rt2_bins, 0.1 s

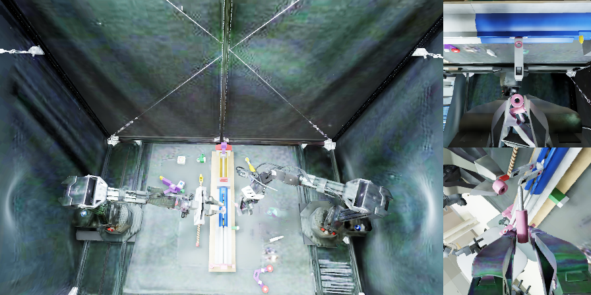R 29 -84 204, -44 55 -71, 30 -66 -69, 12. L 30 1 174, 1 -87 -49, 100 1 1, 16. Camera -208 17 1216, 45 -1 -89, 2 -100 2

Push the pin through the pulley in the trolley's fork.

0 128 128 127 128 127 127 255 128 128 128 128 128 128 255
